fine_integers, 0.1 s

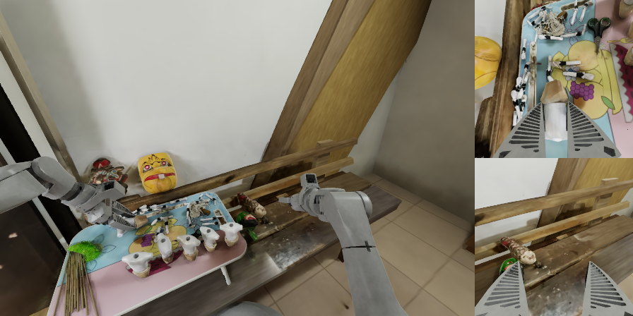R 508 -227 65, 76 0 -65, -1 -100 -1, 119. L 391 429 65, 34 -28 -90, -89 -41 -21, 42. Base. Camera -120 23 640, 87 0 -50, 0 -100 0
50795,-22661,6520,-28539,217,-13090,11863,39051,42867,6485,25097,-16874,6981,4206,0,0,0

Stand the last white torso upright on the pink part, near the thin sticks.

50797,-22662,6515,-28535,218,-13101,11866,38819,43459,9668,25213,-17969,7550,3810,0,0,-2
